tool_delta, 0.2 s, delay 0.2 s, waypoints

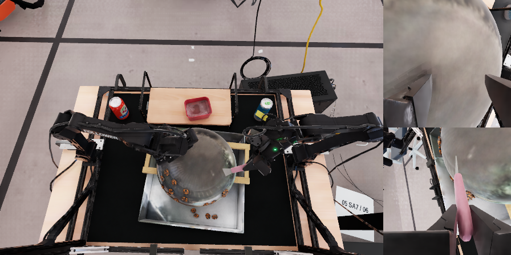R 175 762 193, -66 65 -38, 27 68 69, 11. L -26 820 277, 52 82 23, 75 -57 33, 49. Camera 1026, -1 91 41, 100 1 0

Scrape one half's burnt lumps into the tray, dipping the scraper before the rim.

R615532515477500504489 L500497503502500501501
